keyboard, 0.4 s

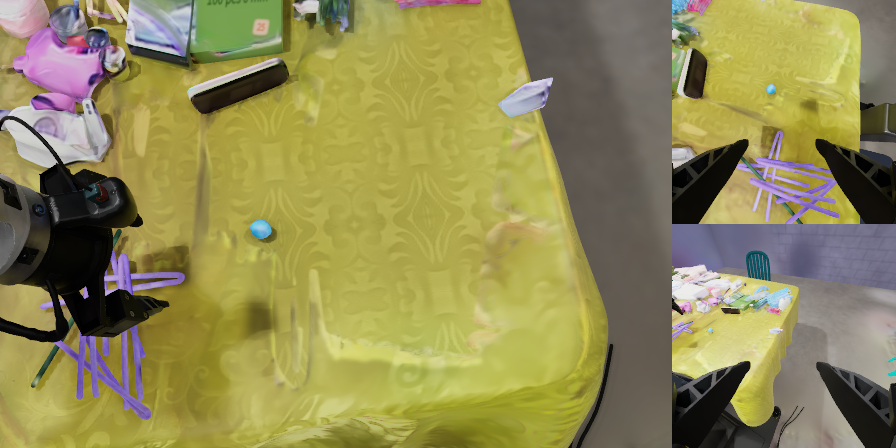R 404 522 197, -38 60 71, 88 0 47, 82. L -180 694 234, 41 90 15, 35 0 -94, 82. Camera 792, 0 93 37, 100 0 0

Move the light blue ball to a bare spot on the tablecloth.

L> d66 f19 w18 i2 e18 j1
